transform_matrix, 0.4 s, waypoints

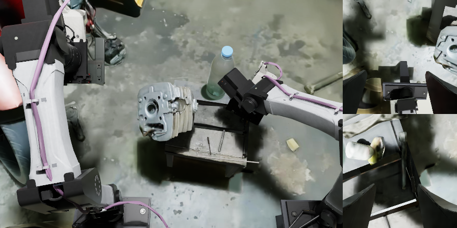R 319 -96 44, 47 -25 -85, -50 -86 -2, 61. L 276 356 302, 45 0 -89, 2 -100 1, 87. Camera -71 132 872, 41 1 -91, 2 -100 0
right matrix: 0.729 -0.502 0.465 0.319 -0.437 -0.865 -0.247 -0.096 0.526 -0.023 -0.850 0.044; gripper: 0.061
left matrix: 0.893 0.016 0.450 0.276 0.016 -1.000 0.003 0.356 0.450 0.005 -0.893 0.302; gripper: 0.087

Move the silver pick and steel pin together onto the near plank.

right matrix: 0.755 -0.502 0.422 0.314 -0.411 -0.863 -0.293 -0.102 0.512 0.048 -0.858 0.017
left matrix: 0.892 0.015 0.451 0.276 0.015 -1.000 0.002 0.356 0.451 0.005 -0.892 0.302
